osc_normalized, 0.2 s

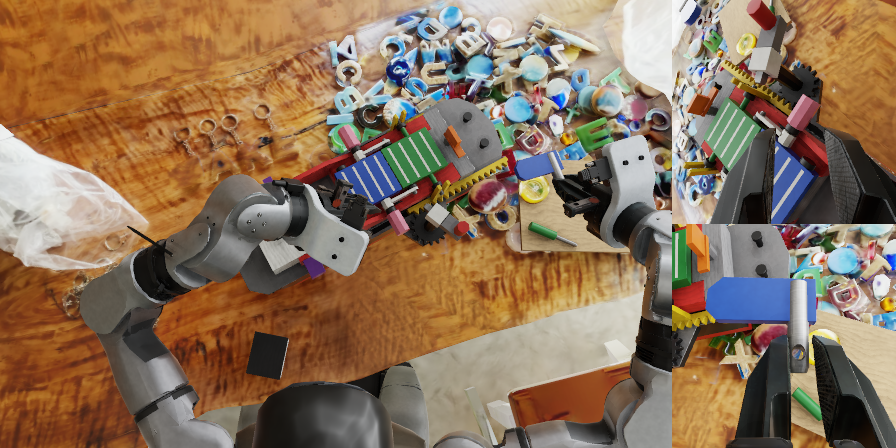R 341 -273 152, 62 37 -69, 36 -92 -17, 12. L 276 -36 169, 11 -75 -65, -79 33 -51, 25. Camera 117 -2 846, 23 1 -97, 4 -100 0

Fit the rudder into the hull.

[0.008, 0.052, 0.019, 0.027, -0.003, 0.027, 1.00, 0.001, 0.000, 0.006, 0.009, -0.045, -0.013, 0.41]
